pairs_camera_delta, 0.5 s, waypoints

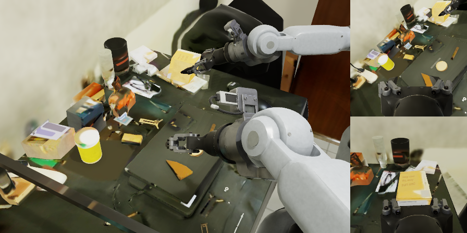R 40 -171 1180, -75 15 65, 43 -63 65, 65. L 18 64 760, -44 10 89, 90 7 44, 81. Camera 771, 0 -72 -70

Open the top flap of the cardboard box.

R: position x=-2 y=+18 z=-91 rotation rx=+15.2 ry=-6.8 rz=-10.4 grip=-41 | L: position x=-14 y=-63 z=+46 rotation rx=-15.2 ry=+12.5 rz=+25.3 grip=-1
